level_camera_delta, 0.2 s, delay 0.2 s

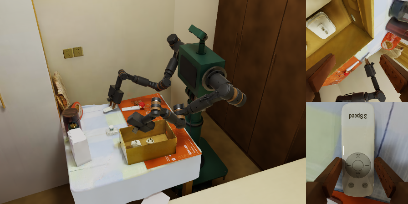R -314 1233 1743, -31 93 -21, -58 0 82, 38. L -121 1085 1314, -48 73 49, -82 -57 5, 54. Camera 1270, 0 56 83, 100 0 0

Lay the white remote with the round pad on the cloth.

R499503498500501500483 L500499503501500500499
